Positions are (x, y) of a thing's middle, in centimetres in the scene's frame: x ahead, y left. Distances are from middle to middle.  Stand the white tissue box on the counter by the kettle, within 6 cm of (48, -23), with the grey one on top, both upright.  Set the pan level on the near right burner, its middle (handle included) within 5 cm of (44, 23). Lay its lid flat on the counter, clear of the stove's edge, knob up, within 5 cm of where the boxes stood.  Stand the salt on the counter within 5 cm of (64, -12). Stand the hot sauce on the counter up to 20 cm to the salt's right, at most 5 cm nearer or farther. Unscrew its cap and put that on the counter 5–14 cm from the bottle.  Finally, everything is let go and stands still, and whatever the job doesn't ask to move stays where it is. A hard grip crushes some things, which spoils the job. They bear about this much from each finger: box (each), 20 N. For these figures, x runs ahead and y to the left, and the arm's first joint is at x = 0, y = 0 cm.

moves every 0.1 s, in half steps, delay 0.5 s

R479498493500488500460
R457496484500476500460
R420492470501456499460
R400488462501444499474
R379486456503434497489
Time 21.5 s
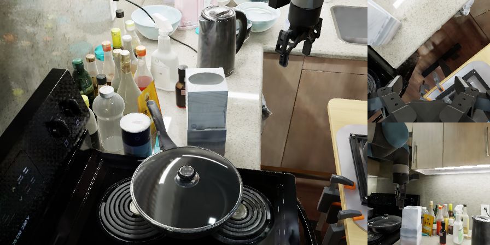C540 R572640483500600502579499562085

R376488453501430496500
R376488453501430496500
R380490454500432497500
R396490461501442499500
R410492466501450499500
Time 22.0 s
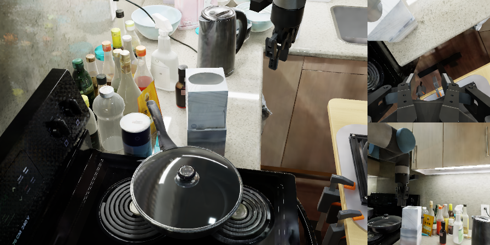C540 R558638478500600503559498581044

R437496476501464499500
R452498481501474499500
R479500490500486500500
R491502494500494500500
hold
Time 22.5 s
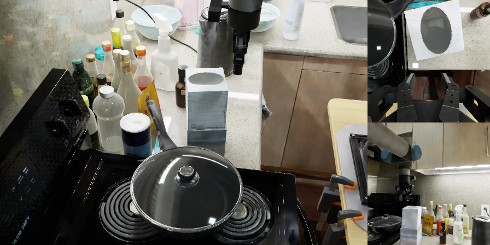C540 R531635468500600504512496599044

R501504499
hold
R501504499
hold
R486520500
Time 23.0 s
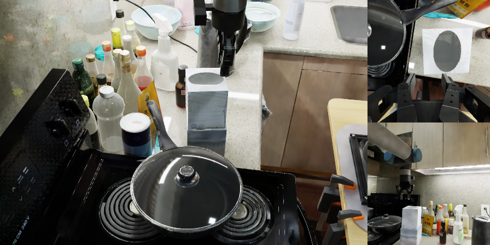C540 R524634466499600504497496600044

R470536502500498497500
R453562502
R449574501500496500500
R462578502
R477576500
R494562500
R499552499
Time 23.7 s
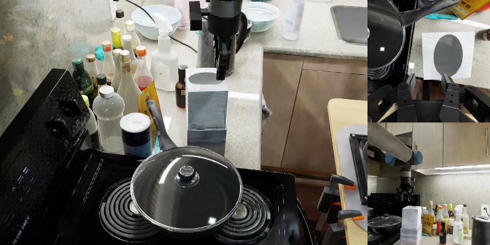C540 R520638466500600504497496600044

R501528499
R500514500
R500502500499500499481
R500502500499500499481
R500500500500500500482
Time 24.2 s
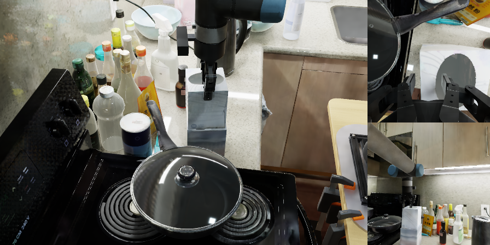C540 R514654466499600505495495600044

hold
hold
hold
hold
hold
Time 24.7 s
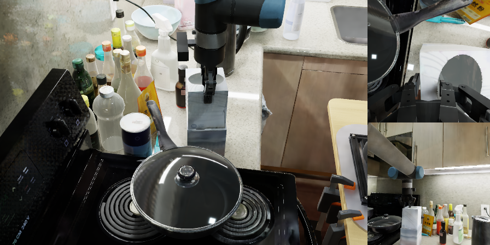C540 R514657466500600504495496600028

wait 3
R500498500513500501500
R500496503527500501500
R503478506523500500500
R506462511511500500500
R504454510
R503458508
R501474504
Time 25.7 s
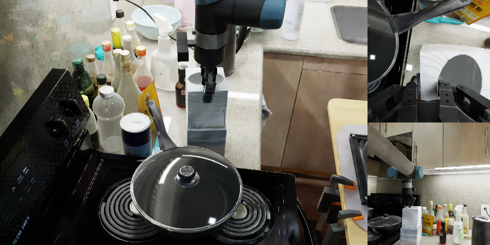C540 R514656466499600508495492600025

R500488503
hold
hold
R510498524497502500500
R522498546
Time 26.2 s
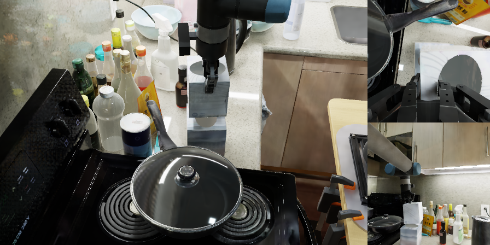C540 R515649468499599516495484599026

R538500579496508501500
R546502591496510501500
R551506602494512500500
R551508599494510500500
R548514594494508500500
R545518588494508500500
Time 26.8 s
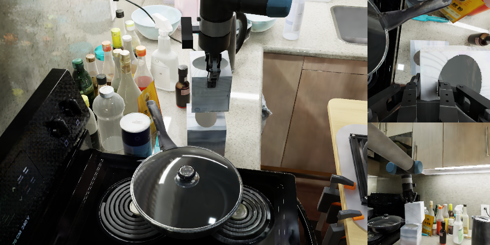C540 R518648473499599515496485599026

R537520571497506500500
R531520557497506500500
R531526557497506500500
R537534571496508499500
R543548583497508500500
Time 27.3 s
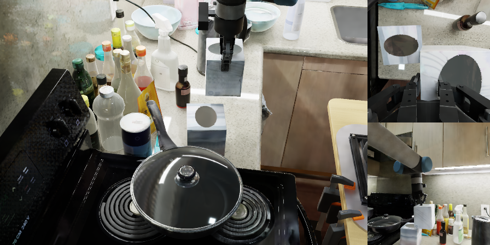C540 R528650495500599511504489599026

R544556584496508501500
R542568580496506501500
R540574577494506500500
R540580574496506499500
R540582574496506499500
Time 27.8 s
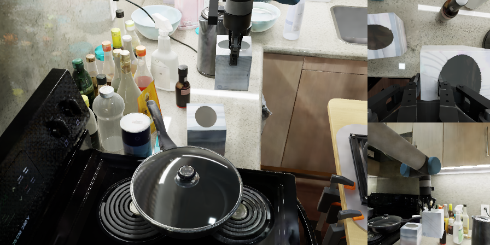C540 R536655510501600509510491599025

R534578563497506500500
R528574552
R519564532
R512558520499502499500
R504550507
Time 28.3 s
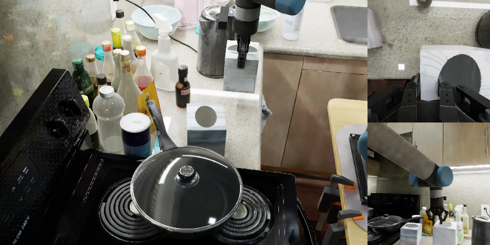C540 R545670528501600506515494599025

R503548503
R503532500499500499515
R503518500499500499515
R503506500499500499514
R503504500
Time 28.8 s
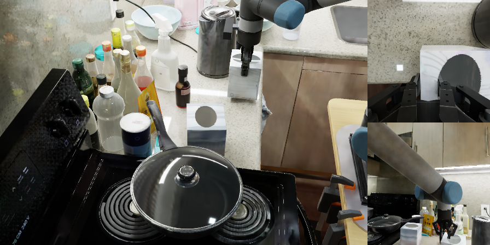C540 R550684537501600505517495598025

R501504499
hold
hold
hold
hold
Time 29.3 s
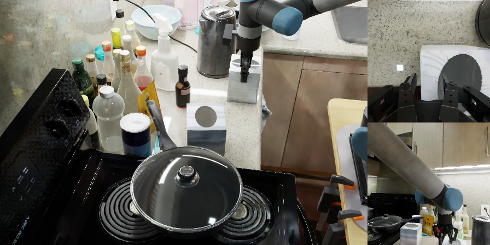C540 R550688538501600505518495598040

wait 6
R500472500
R500446497
R477422495
R456422494
R409430490499500501516
R380446487497500503516
R354454484496500504516
R353454483
R368458484496500501500
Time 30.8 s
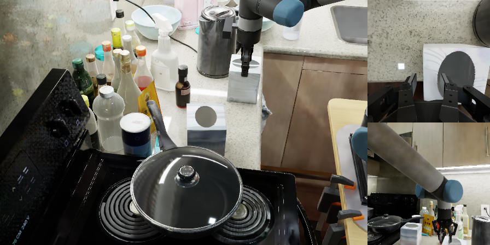C540 R548680536502600504518496598040

R384464485
R416474489
R435478493
R467488496
R484492499
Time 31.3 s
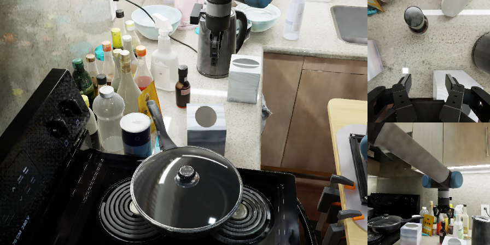C540 R521669533500600502518498598056

R497496500
R497496500
R497496500
R497496500
R497496500
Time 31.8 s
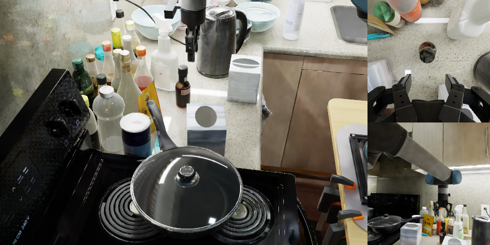C540 R506664531501600500518500598056

R499496501
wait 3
R480514503
R459532505
R453558505
R460572504
R479570502
R492562500
R501536499
R503520497
R501508499499500499460
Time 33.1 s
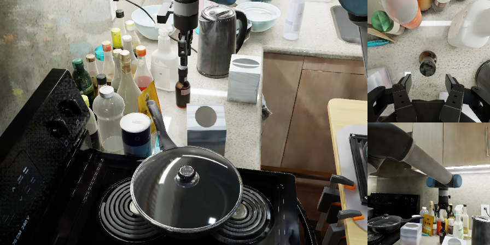C540 R500670532500600501518499598056

R501508499499500499460
R501508499499500499460
R501506499499500499460
R501500499499500499469
R501502499500500500469
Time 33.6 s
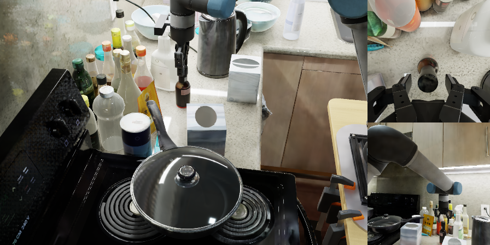C540 R498678533500600501518499598056

R503502500500500500469
hold
hold
hold
hold
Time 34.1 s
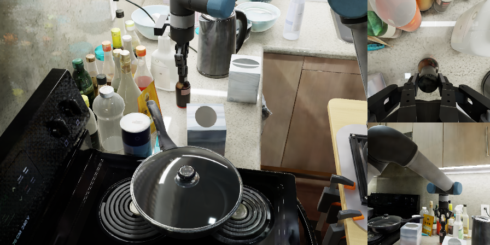C540 R498678532500600500518500598031

R501488499
R501476499
R500470500
R500472500
R499480501
R499486501
R499492501
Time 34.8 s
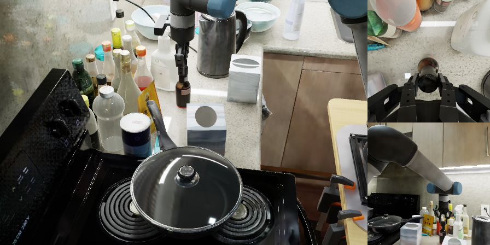C540 R498678532500600500518500598031

R499494501
R499494501
R499496501
hold
hold
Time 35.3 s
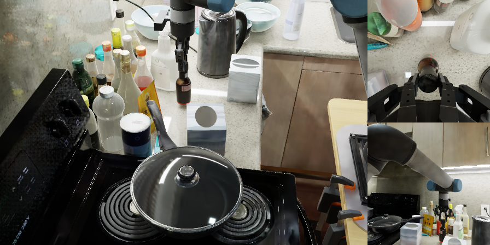C540 R498674532501600500518500598031

hold
R515498522
R530500543
R554500574
R567504586
R562510582
R552520567
R530530538
R519538521
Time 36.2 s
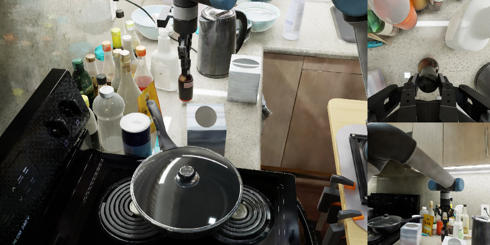C540 R500673535500600500518500598031

R506530503
R504520501
R504510499
R504510499
R504510499
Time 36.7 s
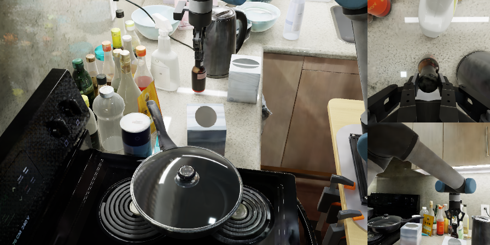C540 R512676552500600501518499598031

R501508499
R501504499
R501504499
R501506499
R501506499
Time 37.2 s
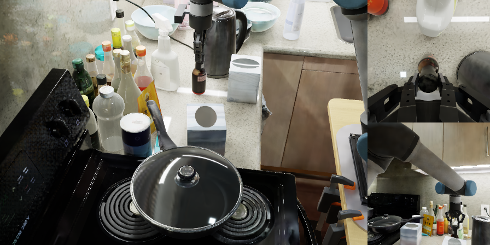C540 R512678552500600501518499598031

R501504499
R501504499
R501506499
R501504499
R501504499
R501506499
R501504499499478499490
R501504499499456499490
R501506499499422499490
R500504500499408499490
R501504499499394499490
R501506499499396499490
R501506499500394500490
R500504500500396500490
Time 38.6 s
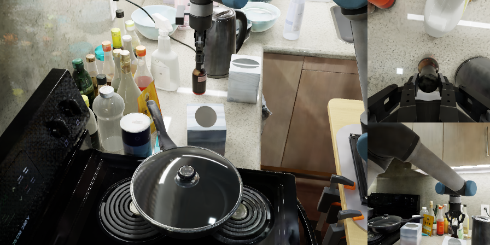C540 R512678552500600500506500600031

R501504499500402500490
R501506499499410499490
R501504499499432499490
R501504499499450499490
R501486499499476499490
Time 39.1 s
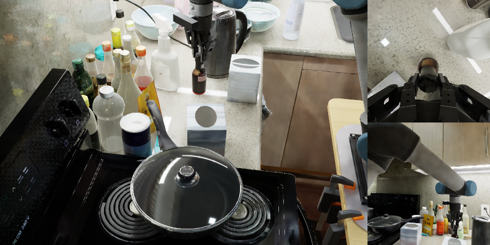C540 R512678552500600500428500570031

R501466499500490500490
R500454500
R500454500
R499468501
R500482500
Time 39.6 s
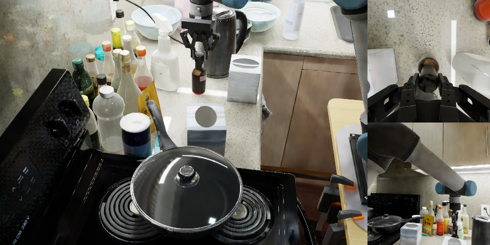C540 R512678552500600500402500520031

R499492501
R499492501
R499492501
R499494501
R499494501
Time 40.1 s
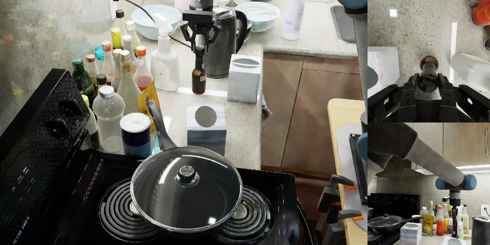C540 R512671552500600500402500518031

R500496500
hold
hold
hold
hold
R510500479
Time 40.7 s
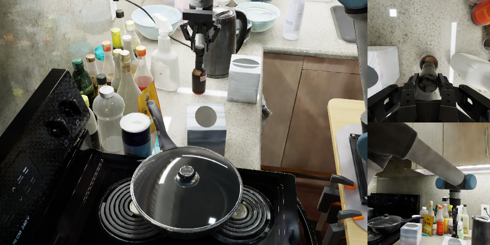C540 R512671552500600500402500518031

R518500456
R531506419
R538512400
R538544400
R532570415
R519610446
R511626469
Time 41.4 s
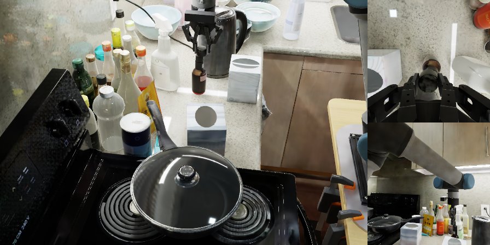C540 R514670547500600500402500518031

R503630489
R504622490
R503598491
R503582491
R501560493
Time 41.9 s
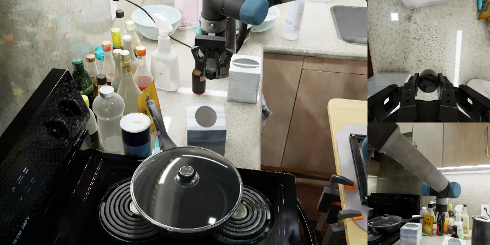C540 R521681530500600500402500518031

R503554494
R503534494499500499517
R503520494499500499517
R503508494499500499517
R503508494499498499512
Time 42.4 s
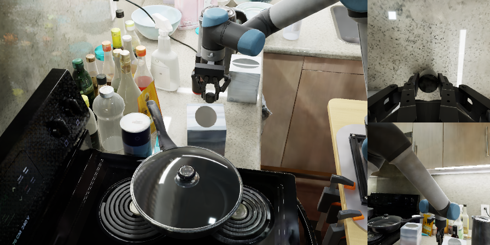C540 R521706529499600501402499518031

R503508494
R501506496
R500504497
hold
hold
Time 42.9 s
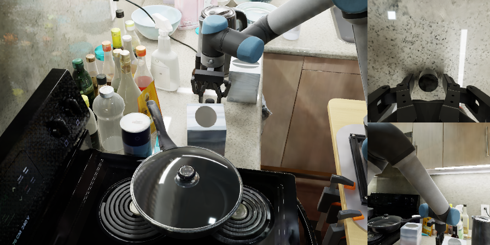C540 R521710529499600501402499518047

hold
hold
hold
hold
hold
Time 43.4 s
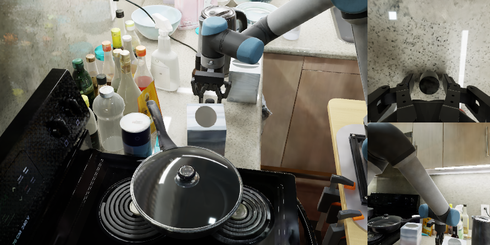C540 R522711528500600500402500517048

hold
R500476500
R500452500
R500420486
R499408472501496501500
R502400435500492503500
R503404414501488504500
R505404394501486504500
R505404394501486504500
R505406394501486504500
R505408397501486504500
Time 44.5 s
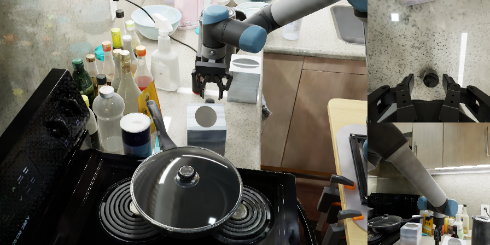C540 R522699524500600499401501516048

R504420409501488504500
R504430424501490504500
R502448446501494504500
R501458459500494503500
R500474480
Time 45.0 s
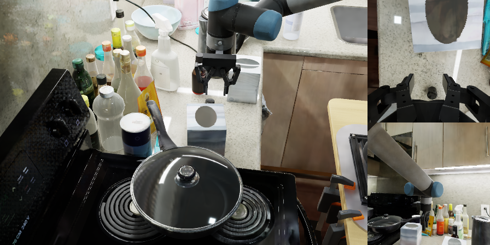C540 R523679501498600500400498505048

R498484493
R497490503
R497490503
R499494501
hold
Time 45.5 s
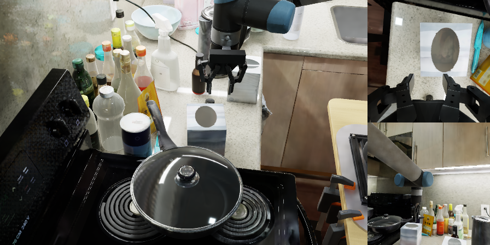C540 R524668487497600499400497498048

hold
hold
hold
R503518486
R504534470
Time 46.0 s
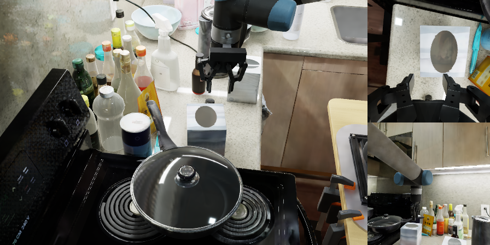C540 R524666486496600499400496498048

R506560453500502500500
R509574448
R508584460
R507584476
R503570491
R504558496
R501532499
